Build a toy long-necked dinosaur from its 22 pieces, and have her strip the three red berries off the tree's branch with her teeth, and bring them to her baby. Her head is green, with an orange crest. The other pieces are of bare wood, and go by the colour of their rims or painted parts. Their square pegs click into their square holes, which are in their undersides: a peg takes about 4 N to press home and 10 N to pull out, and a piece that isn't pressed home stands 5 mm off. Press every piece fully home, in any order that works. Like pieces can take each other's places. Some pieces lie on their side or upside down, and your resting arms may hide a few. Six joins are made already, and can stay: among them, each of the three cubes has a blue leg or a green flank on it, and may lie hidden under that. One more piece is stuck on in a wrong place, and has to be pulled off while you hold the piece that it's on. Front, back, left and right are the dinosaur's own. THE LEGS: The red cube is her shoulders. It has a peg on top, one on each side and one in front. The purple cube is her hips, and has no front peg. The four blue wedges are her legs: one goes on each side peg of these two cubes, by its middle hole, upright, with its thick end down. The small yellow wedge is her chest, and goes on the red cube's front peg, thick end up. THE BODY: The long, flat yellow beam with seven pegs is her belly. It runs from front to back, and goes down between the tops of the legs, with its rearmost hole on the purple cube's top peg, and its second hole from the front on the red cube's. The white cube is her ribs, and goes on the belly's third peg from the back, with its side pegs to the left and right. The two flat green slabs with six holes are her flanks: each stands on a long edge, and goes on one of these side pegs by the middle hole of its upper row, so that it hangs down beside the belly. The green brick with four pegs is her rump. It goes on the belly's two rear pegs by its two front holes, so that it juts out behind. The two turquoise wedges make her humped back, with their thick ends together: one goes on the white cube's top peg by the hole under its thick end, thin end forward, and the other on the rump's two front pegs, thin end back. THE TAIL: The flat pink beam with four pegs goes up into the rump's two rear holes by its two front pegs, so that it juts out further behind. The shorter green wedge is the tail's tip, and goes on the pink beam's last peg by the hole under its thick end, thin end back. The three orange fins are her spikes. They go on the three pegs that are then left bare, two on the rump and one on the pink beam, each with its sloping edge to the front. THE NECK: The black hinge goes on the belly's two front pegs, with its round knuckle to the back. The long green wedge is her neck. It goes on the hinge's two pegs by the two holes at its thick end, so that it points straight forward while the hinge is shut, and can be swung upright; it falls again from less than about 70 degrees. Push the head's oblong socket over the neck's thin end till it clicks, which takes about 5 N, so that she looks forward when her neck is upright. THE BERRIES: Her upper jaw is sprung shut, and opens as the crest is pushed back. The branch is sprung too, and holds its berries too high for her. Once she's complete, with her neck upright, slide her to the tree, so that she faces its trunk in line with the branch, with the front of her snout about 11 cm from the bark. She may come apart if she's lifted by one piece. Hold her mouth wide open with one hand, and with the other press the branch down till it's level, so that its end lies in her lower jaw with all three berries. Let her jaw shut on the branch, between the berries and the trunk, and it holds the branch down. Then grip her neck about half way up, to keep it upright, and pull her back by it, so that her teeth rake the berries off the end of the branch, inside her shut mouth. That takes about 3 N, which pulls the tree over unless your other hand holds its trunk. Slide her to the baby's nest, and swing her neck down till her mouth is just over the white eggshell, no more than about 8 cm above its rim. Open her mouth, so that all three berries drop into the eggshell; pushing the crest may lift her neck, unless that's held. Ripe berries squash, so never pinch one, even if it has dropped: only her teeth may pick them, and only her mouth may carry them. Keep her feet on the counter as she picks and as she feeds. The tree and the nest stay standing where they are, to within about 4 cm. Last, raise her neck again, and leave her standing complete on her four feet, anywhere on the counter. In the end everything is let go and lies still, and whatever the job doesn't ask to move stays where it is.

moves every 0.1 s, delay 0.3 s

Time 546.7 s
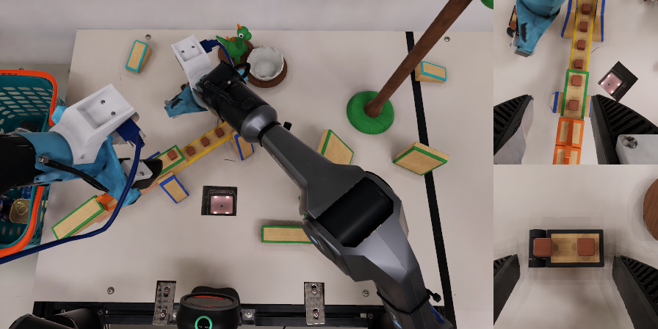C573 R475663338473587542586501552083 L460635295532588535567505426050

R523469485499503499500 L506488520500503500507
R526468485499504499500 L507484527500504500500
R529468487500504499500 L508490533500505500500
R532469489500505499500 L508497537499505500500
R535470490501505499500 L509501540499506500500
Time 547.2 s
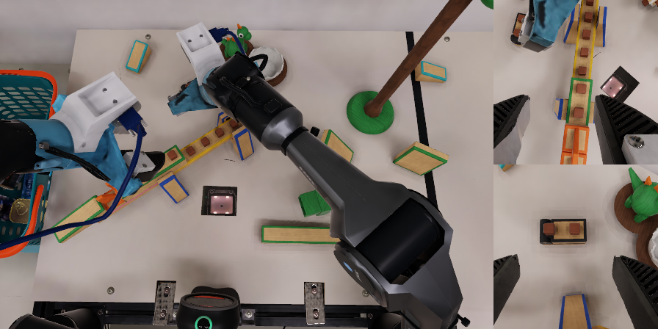C573 R481649333473586543586502551083 L461631300533588534565505424057

R537472490501506499500 L509510538499506500500
R538474490501506499500 L508518536500506500500
R538475490500506499500 L509523534499505500500
R528484493500505499500 L506516524500503500500
R527484493500505498500 L507517525501502499500
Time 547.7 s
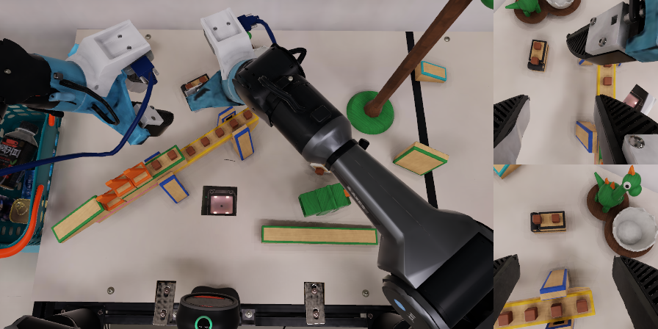C573 R493635329475584547589501545083 L464633316535588531559504420057

R529481492500505499500 L508521527502503499500
R534476490500505499500 L510526532503503499500
R527482493500504499500 L507520524502502500500
R516492496 L507520523502502500500
R507501497 L509522525502502499500
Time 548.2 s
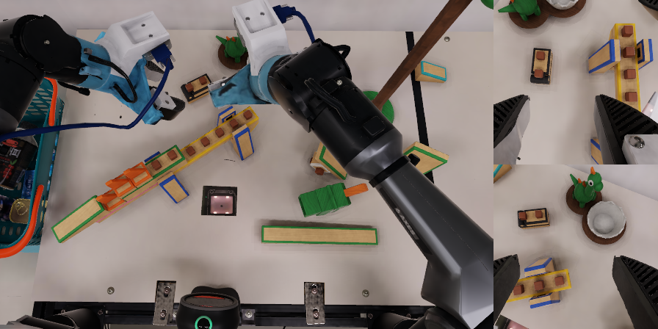C573 R504625326477583551592501540083 L467643326537589527555503416057

R505504498 L511525527503502499500
R504504498 L509521522
R504503498 L509517518502501500500
R504503498 L509514516
R504503498 L510512515
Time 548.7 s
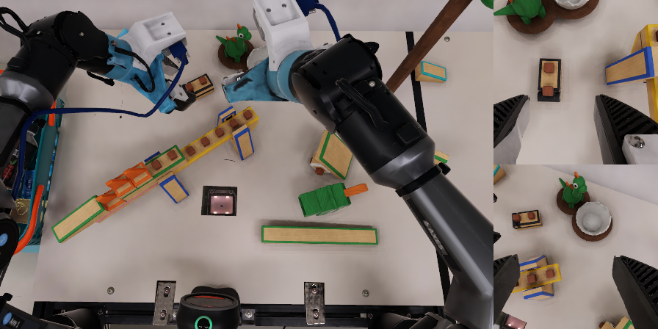C573 R507622325478583552593501538083 L470655335537589525552502415057

R504503498 L509511513502501499500
R504504498 L508509511
R503503499 L507506509
R503502500 L506505508
R502501500 L506504508502501500500
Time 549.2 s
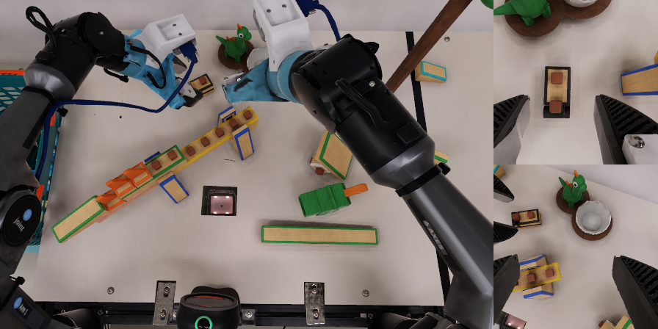C573 R507623325478583551593501538083 L472661339538589525551502414057

R502501500 L507504508
L507505507
L505503505
L504501503
L504498503
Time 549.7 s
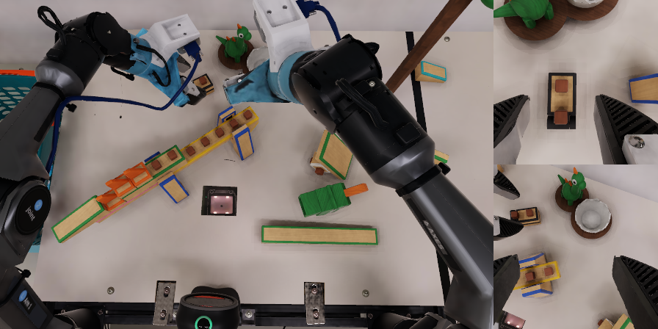C573 R507623325478583551593501538083 L473664342538589525550502414057

L503498503
L504498503
L504498503
L503498503
L503498502
L503498502
L503498502
L503498502
L503498502
L503498502
L503499502
L502499501
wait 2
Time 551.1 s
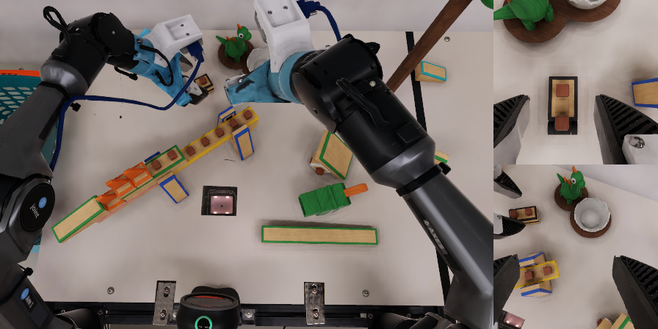C573 R508623325479584551593501538083 L474664343538589525550503414057

hold
L504507502
L507513504
L509517505
L508518504
L506512504
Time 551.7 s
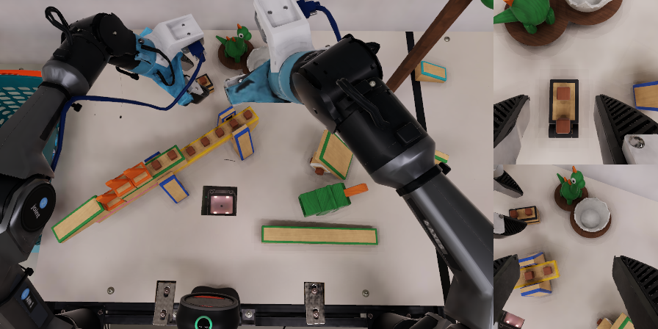C573 R508623325479584551593501538083 L475665343538589526550504414057

L505508504
L504506504
L504506504
L505507503
L505508503
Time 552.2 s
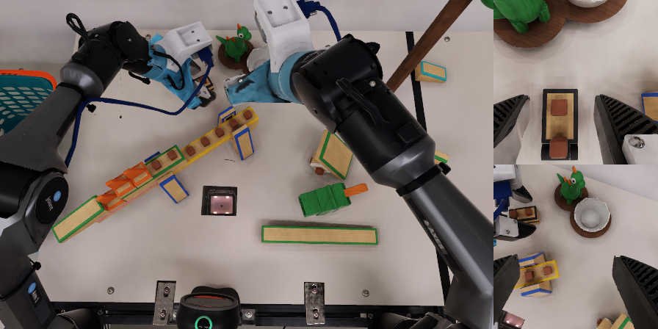C573 R508623325479584551593501538083 L477671344538589526550504414057

L504506503
L503504502
L501501502
L501500502500500499460
L501500501500501499460
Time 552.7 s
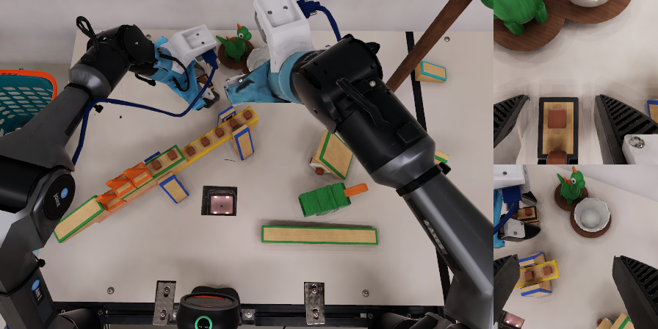C573 R508623325479584551593501538083 L479674345538589526550504414057

L500501501500501500460
L499501500500500500469
L499501500500500500469
L499501500500500500469
hold
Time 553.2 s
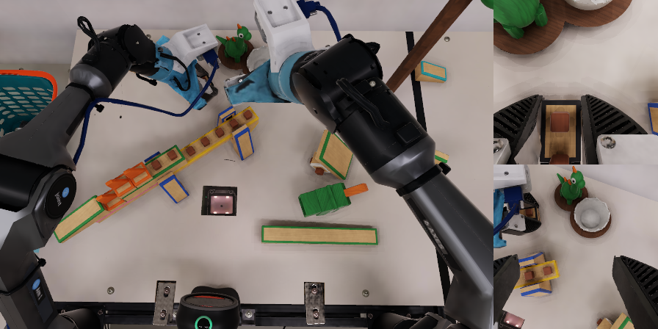C573 R508623325479584551593501538083 L479673346538589526549504413031

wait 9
R503502496498495500500 L499490500
R507504493496490500500 L499479499
R511505489496485501500 L503467494501500500490
R511505485496483504500 L507456490502499499490
R507504486497486504500 L509458490503499499490
R507504489500487505500 L513459485503500499490
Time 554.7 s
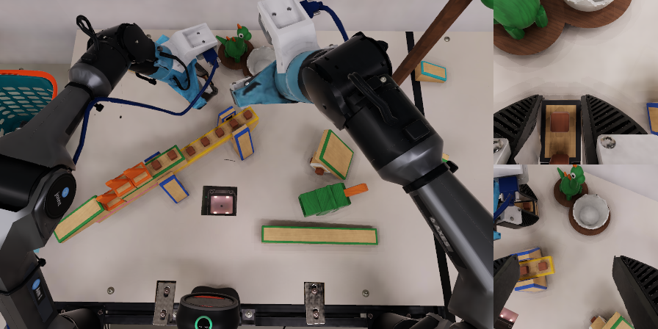C573 R511625324476585546589500545083 L479671345538589525550503413031

R509505490502487506500 L515461481503500499490
R510505491503487507500 L515463478503500499490
R512507495506488508500 L517463476504499498490
R514509498509489509500 L518464475504499498490
R515510500510491509500 L518465477505498498490
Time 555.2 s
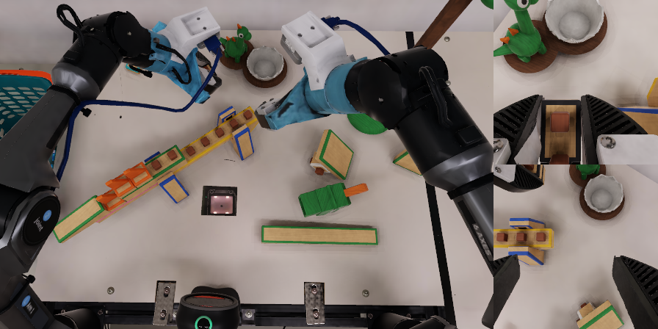C573 R517629317464586537578506562083 L484655341540586531552507415031

R517513506513494507500 L521468476507498497490
R517514511514496506500 L522472476507497497490
R516513514514498505500 L521477477507497497490
R512508513512499504500 L516482483506498498490
R506501510508501503500 L513490487505498498490
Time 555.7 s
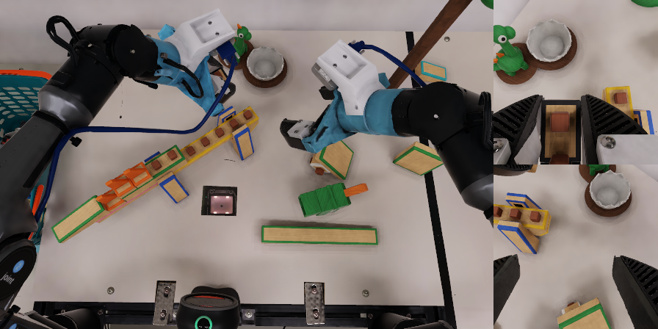C573 R526637316451578540569506572083 L492643330542583537553510416031

R502496507505501502500 L511495490505498498490
R500495505502502502500 L510498491505498498490
R500496504 L509498492505499498490
R499496503 L508496494504499498490
R499496503 L507494496504499498490
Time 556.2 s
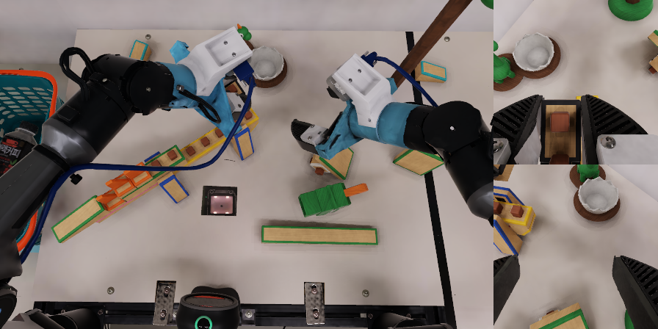C573 R529640318449573546567501574083 L498642323543580542555513418031

R500496503 L507494496504499498490
R500496503 L507494495504499499490
R499496503 L507494496504499499490
R499496503 L505494498503499499490
R500496503 L503493500503500499490
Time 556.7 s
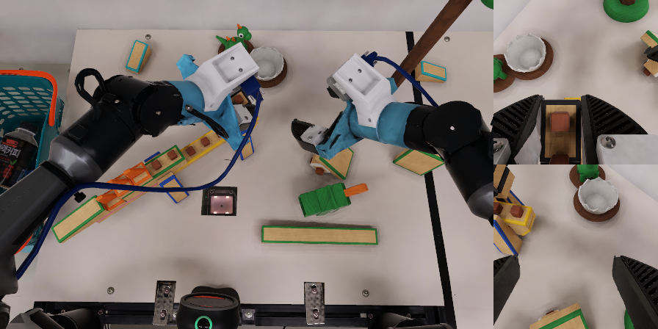C573 R529640318449573546567501574083 L500643321543579544556514419031

R499496503 L502492501
R499496503 L502491501
R500496503 L502491501
R499496503 L502491501
R499496503 L502491501
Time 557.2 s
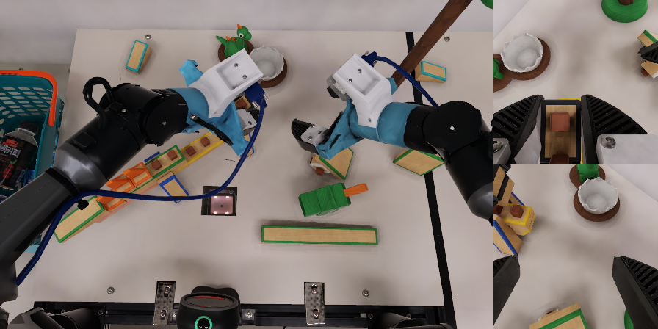C573 R529640318449573546567501574083 L501644320543578545557515419031

R499496503 L502492501
R499496503 L502492501
R499496503 L502493501
R499496503 L501494501
R500497502 L501494501
L501494501
L501494501
L501494501
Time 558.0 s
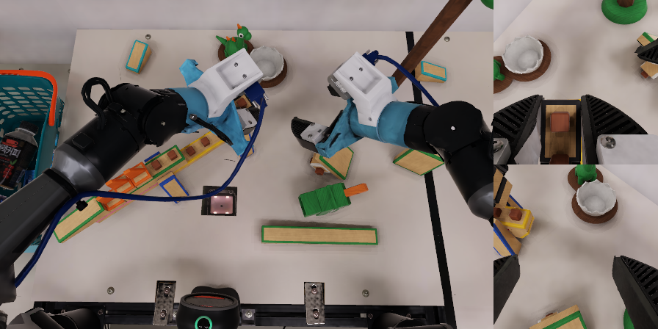C573 R529639319449572547568501573083 L501643320543578545557515419031

L501495501
L501496501
L501497501
L501498501
L501498501
L501498501
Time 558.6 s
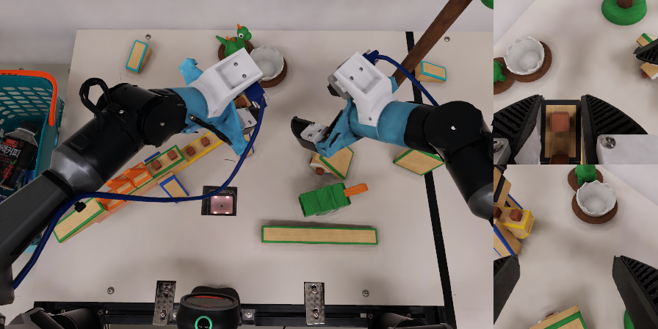C573 R529639319449571547568501573083 L501642320544577546556516419031

L501498500
L501498500
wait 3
L500500501
L500502501
L500503501
L500505500
L500507500
L499509499
L499510498
L499511498
L500511498
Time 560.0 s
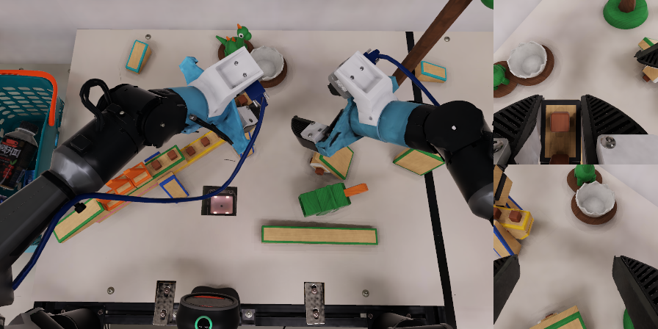C573 R529639319449571547568501573083 L501642321544576548557517420031

L500511498
L500512498
L500513498
L500512498
L500511498
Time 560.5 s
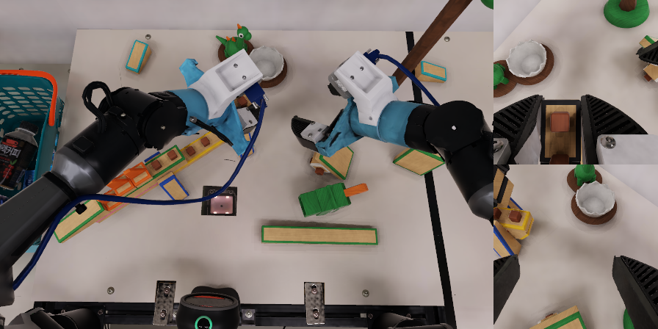C573 R529639319449571547568501573083 L501643321544576548557517420031

L500510498
L500510498
L500508498
L499506499
L499502500
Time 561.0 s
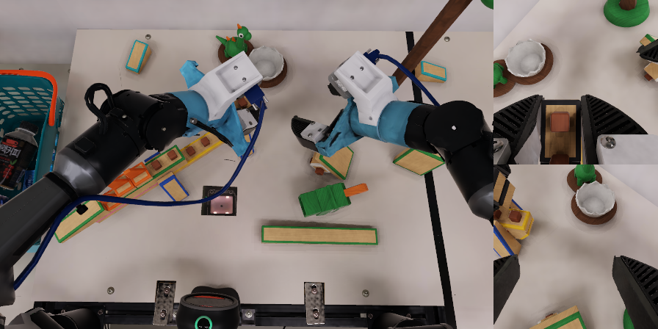C573 R529639319449571547568501573083 L501644321544576547557517420031

hold
hold
L500502500
L500503500
L499504500
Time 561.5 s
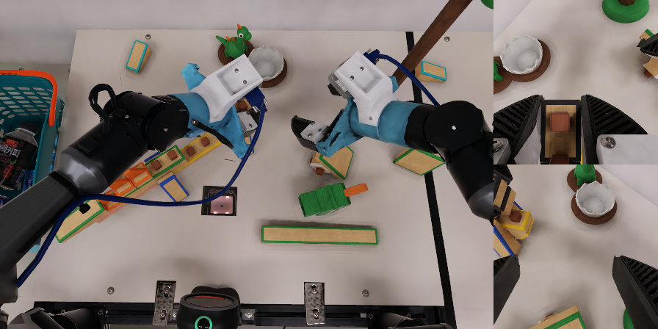C573 R529639319448571547568501573083 L501646320544577547557516419031

L500505500
L500505500
L500505500
L500504499
L501502499
L501501499
L501501498
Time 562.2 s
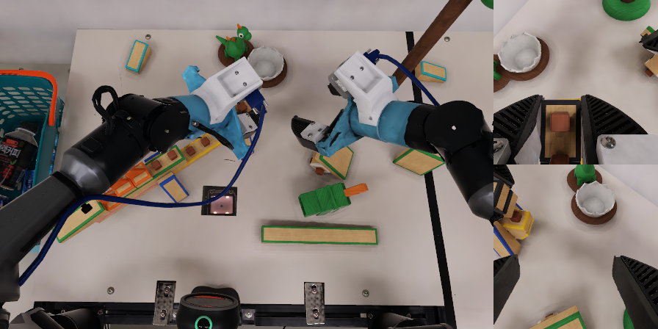C573 R529639319448571547568501573083 L501647320544577546557516419031

L502501498
L502501498
L501500498499500500490
L500501499498499499490
L500501499497499499490
L500501499496500499490
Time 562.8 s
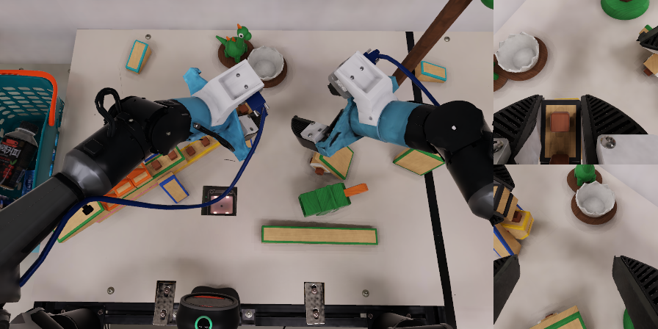C573 R529639319448571547568501573083 L502648320544577546556516419031

L500501499496500498490
L500501499496500498490
L500501499496500498490
L500501499495501498490
L500500498495501498490
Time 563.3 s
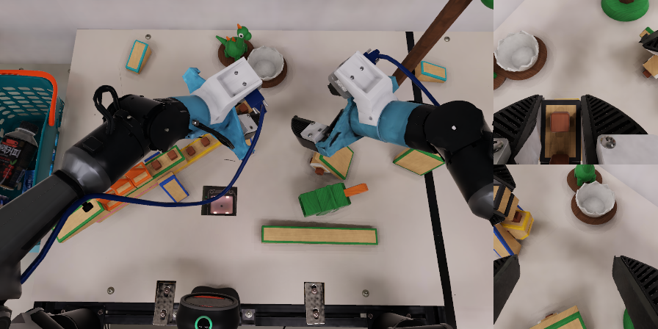C573 R529639319448571547568501573083 L502648320545577545558513419031

L500500498496501499490
L500500498496501499490
L499500498496500498490
L499500498495500498490
L500500498495501498490
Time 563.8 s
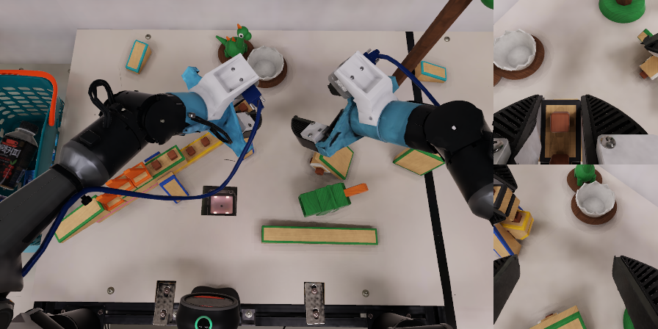C573 R529639319448571547568501573083 L502648320547578542558509419031

L499501499496501499490
L499502500
L499504499
L499505499
L500503500
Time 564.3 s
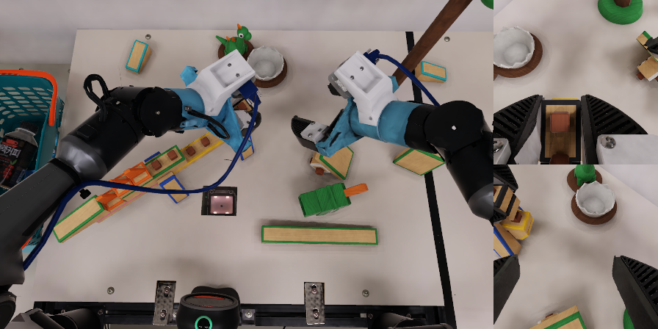C573 R529639319448571547568501573083 L501649320549578539558504419031

L500503500
L501503501
L502502502
L502502502
L503502502
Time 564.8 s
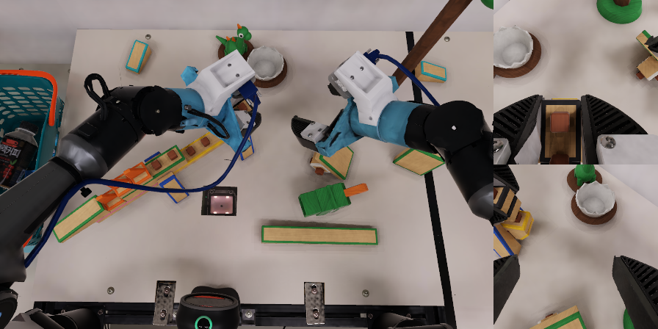C573 R529639319448571547568501573083 L502649320549578539558504419031

L503502501
L503501501
L504500502
L504500502
L504500502
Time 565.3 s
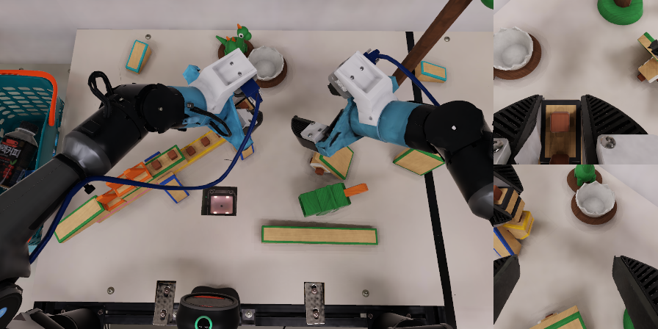C573 R529639319448571547568501573083 L502649321549578538558503419031

L503500501
L503500500
L503500500
L503501500499501503490
L504503501497501505490
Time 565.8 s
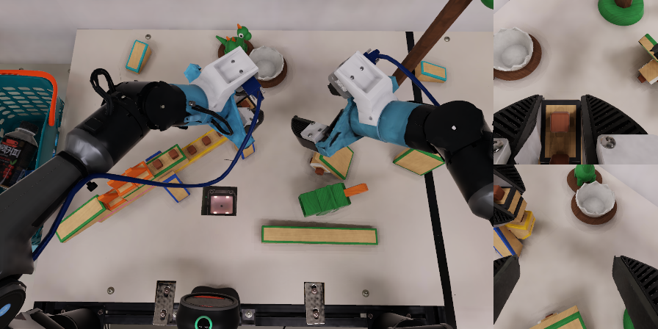C573 R529639319448571547568501573083 L503649321549578538558503419031

L503504500495501508490
L502505500494501509490
L501506499494500510490
L500506498493500510490
L498515497494500508490
L497523495494500506490
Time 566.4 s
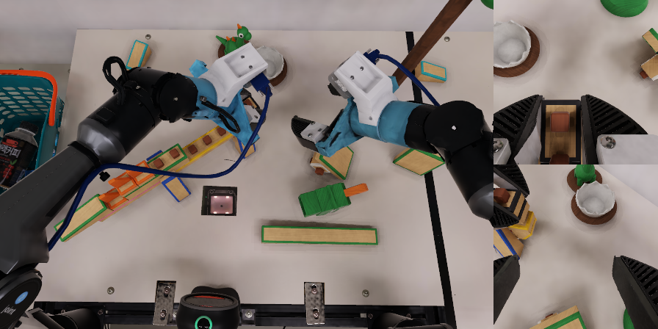C573 R529639319448571547568501573083 L503651322542585533557503418031

L494533490492501506490
L492543485489501508490
L490552481487502510490
L487560477484502511490
L486561474483502512490
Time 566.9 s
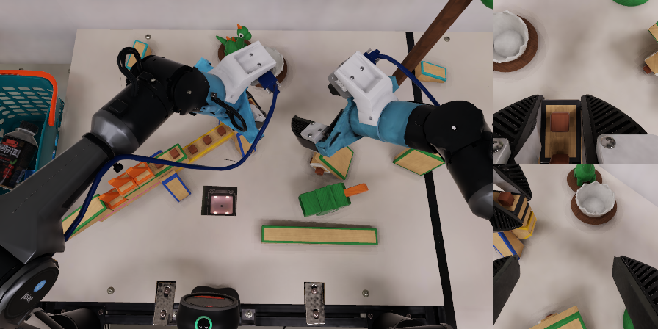C573 R529639319448571547568501573083 L503652322538587530558504418031

L484566472482503513490
L485564473483502512490
L485563473483502512490
L485562473483502512490
L485562474483502512490
L485562474483502512490
L485561473484502512490
L488548479487502509490
L491536485491501507490
L493527489493501505490
L496516493496500503490
L497505496498501502490
L498494498500500501490
L498496498
L498498497
L498497497
L498498497
L498498497
L498498497
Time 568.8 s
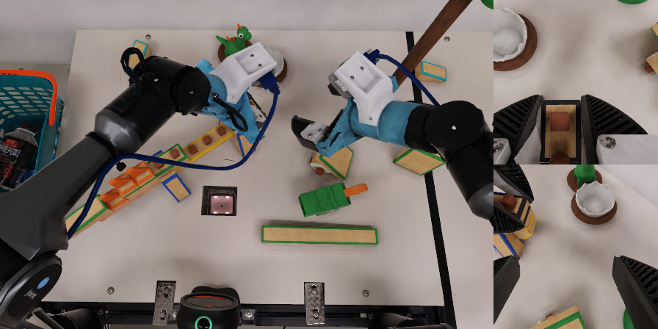C573 R529639319448571547568501573083 L503653322537588530558503418031

L498498497
L498498497
L498498497
L498498498
L498498498
L499498498
L499498499
L499498499
L499498499
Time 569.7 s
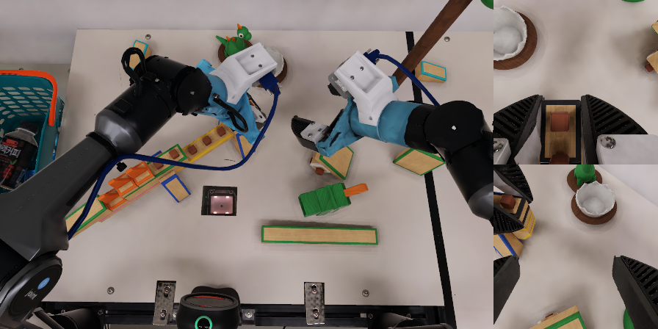C573 R529639319448571547568501573083 L503653322537588530558504418031

L500498499
L500498499
L500498499
hold
L500498500
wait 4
L500498501500500499521
L500498500500500499521
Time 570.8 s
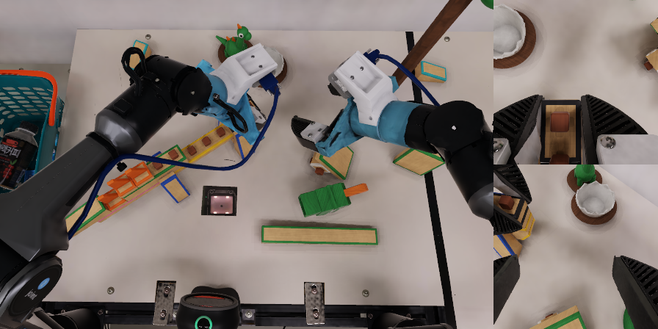C573 R529639319448571547568501573083 L503653321536589529557503418032

L500499501500500500517
L500500502
L501501503
L500502503
L500502503
L497496500
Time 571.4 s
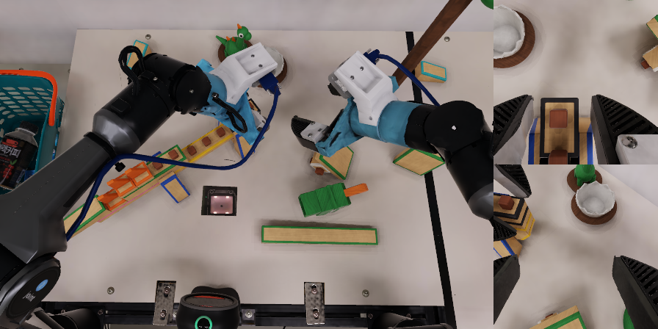C573 R529639319448571547568501573083 L503652321536589528557503418050

L493489498
L489481495
L485475494
L489483497
L494492501
L498500503
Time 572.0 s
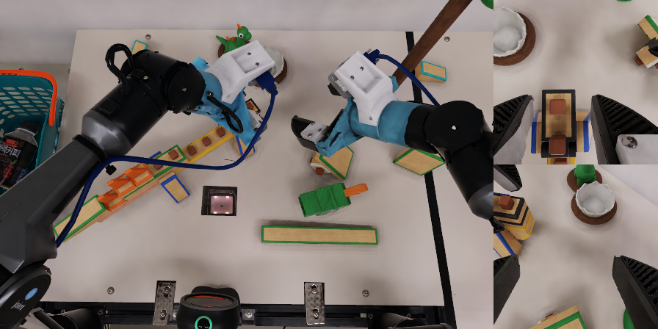C573 R529639319448571547568501573083 L500646318536589528556503417050

L498503503
L499503504
L499503504
L499503504
L499503504
L499503504
L499503503
L500503503
L500502502
